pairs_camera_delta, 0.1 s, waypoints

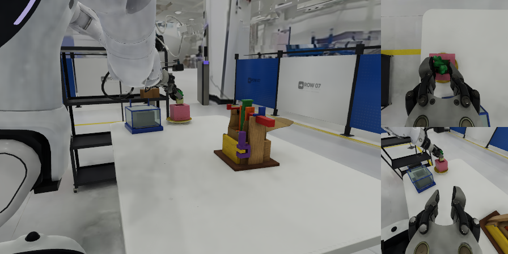R -82 -138 797, 17 2 98, 98 2 -18, 31. L -53 -143 1179, 71 60 38, 33 19 -92, 29. Camera 267, 0 -97 -24

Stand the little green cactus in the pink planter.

R: position x=+0 y=+0 z=+0 rotation rx=-0.3 ry=-0.3 rz=+0.5 grip=+1 | L: position x=+0 y=+12 z=+0 rotation rx=-0.2 ry=-0.6 rz=+0.2 grip=-11
